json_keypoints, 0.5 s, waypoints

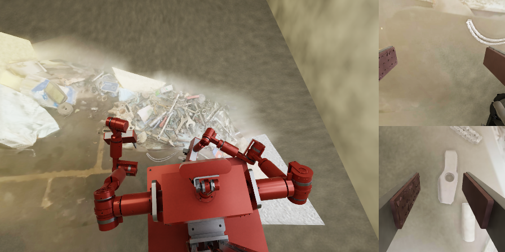R 327 62 71, 4 40 -92, 94 -34 -10, 44. L 385 410 222, -5 1 -100, -1 -100 -1, 94. Camera -113 49 1395, 45 -3 -89, -11 -99 -2
{"right": {"points": [322.2, 13.8, 180.7, 297.4, 72.4, 74.0, 357.6, 50.9, 67.5]}, "left": {"points": [391.1, 408.4, 342.0, 384.9, 352.8, 221.5, 386.1, 466.8, 222.8]}}

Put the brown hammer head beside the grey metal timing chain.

{"right": {"points": [321.3, 12.4, 187.3, 297.9, 71.2, 80.6, 356.9, 49.6, 74.4]}, "left": {"points": [390.9, 408.4, 342.0, 384.6, 352.9, 221.5, 385.7, 466.9, 222.8]}}
